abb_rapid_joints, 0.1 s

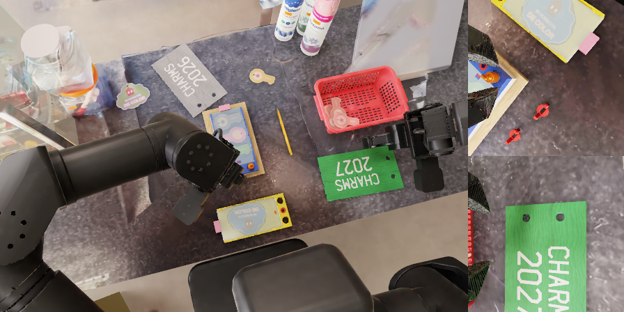R joints 58 -87 -56 -117 36 -56 59, 340 -387 42, 21 -2 -98, 7 100 0, 63. L joints -121 27 -118 -113 -31 -47 -39, 350 18 71, 12 -15 -98, 77 64 0, 31. Camera 166 54 931, 25 -6 -97, -25 -97 0
T_ROB_R: MoveAbsJ [58.3,-87.0,-56.2,-117.1,36.1,-55.8,58.9], vmax, fine, tool0;
T_ROB_R: g_MoveTo 63.4;
T_ROB_L: MoveAbsJ [-121.4,26.7,-118.2,-113.0,-31.3,-47.2,-38.9], vmax, fine, tool0;
T_ROB_L: g_MoveTo 30.8;

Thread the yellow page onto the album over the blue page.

T_ROB_R: g_MoveTo 64.1;
T_ROB_L: MoveAbsJ [-122.7,26.7,-117.8,-112.6,-29.9,-48.3,-38.9], vmax, fine, tool0;
T_ROB_L: g_MoveTo 32.3;
